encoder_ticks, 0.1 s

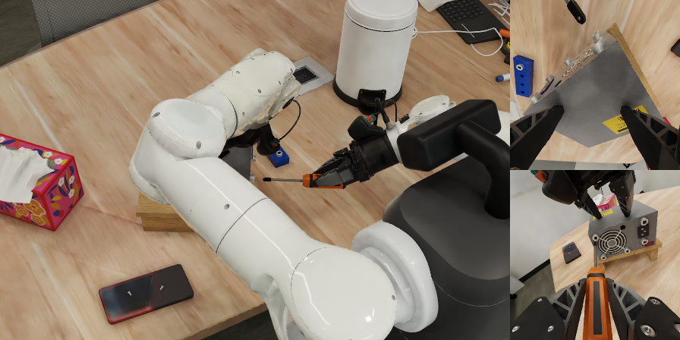R joints -88 -30 67 -112 59 27 30, 389 -95 144, 37 82 -44, 77 -53 -35, 24. L joints -12 -78 26 -78 8 -4 -67, 535 24 164, 37 13 -92, -28 96 2, 75. Camera -272 488 1072, 58 -38 -72, -55 -84 1
1050,1705,2808,778,2718,2350,2387,24,1906,1166,2345,1158,2144,2000,1283,75

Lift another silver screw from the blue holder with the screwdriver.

1046,1710,2813,778,2722,2348,2389,0,1906,1166,2345,1158,2144,2000,1283,74
